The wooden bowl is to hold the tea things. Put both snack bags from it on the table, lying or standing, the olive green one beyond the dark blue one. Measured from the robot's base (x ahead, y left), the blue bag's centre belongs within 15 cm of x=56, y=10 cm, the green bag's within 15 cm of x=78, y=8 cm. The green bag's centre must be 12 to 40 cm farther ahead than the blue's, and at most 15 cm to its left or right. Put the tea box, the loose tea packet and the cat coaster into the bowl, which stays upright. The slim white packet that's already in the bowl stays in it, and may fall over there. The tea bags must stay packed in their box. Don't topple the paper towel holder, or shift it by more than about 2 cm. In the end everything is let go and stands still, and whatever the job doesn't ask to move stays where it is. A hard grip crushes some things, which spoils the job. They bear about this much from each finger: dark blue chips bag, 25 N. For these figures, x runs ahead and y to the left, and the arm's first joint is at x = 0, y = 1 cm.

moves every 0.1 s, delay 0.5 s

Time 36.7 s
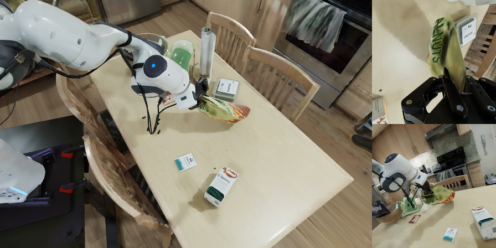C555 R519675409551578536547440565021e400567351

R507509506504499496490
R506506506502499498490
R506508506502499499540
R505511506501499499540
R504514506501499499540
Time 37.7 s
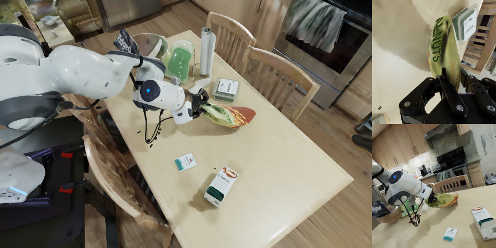C555 R520687408558571540547431555034e411579340

R507501505501499498507
R506500505
R506499506
R505500505
R504501503
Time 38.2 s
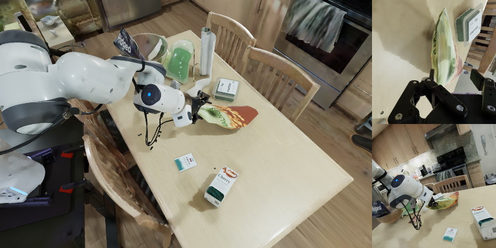C555 R520692408558571540547431555077e413583340

R503501501
hold
hold
hold
hold
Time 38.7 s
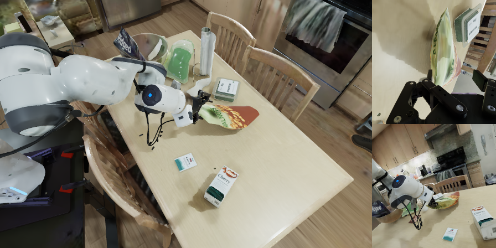C555 R522691410559570540545430555080e414584340

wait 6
R495494497
R491489495
R483477489
R474467483
R460455482497497502500
R450447482494495503500
R440447496488490507500
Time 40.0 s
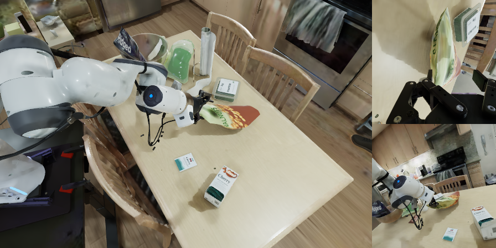C555 R522691410559569541545429555080e414584339

R434451508483487511500
R433452518479485512500
R435447524479485511500
R437445529480482509500
R438450528480480508500
